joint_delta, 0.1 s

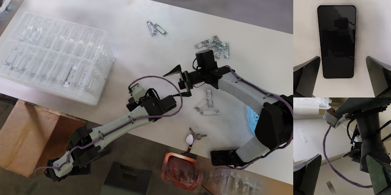R joints 20 114 75 -19 -76 112, 326 -96 206, -21 96 -20, -94 -25 -21, 86. L joints -63 137 119 -74 -32 -96, 266 16 56, 47 26 -84, 53 -85 3, 86. Camera 126 12 788, 25 -1 -97, -6 -100 0

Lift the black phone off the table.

R500500500500500500501 L498516505476480495501
